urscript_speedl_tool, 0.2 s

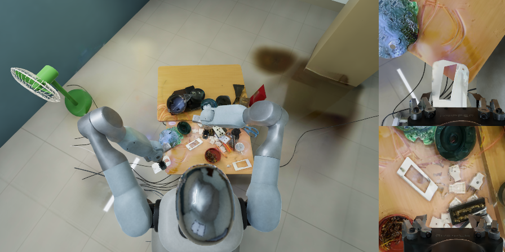R 109 1244 491, 4 100 9, 24 -10 97, 76. L -181 1264 287, 0 100 0, 56 0 -83, 66. Camera 1358, 0 92 40, 100 0 0

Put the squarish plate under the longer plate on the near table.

speedl(in_tool([-0.079, 0.063, 0.007, -0.05, -0.02, 0.71]), a=5) # right
rq_move(51) # right
speedl(in_tool([0.000, 0.000, 0.000, 0.00, 0.00, 0.00]), a=5) # left
rq_move(125) # left
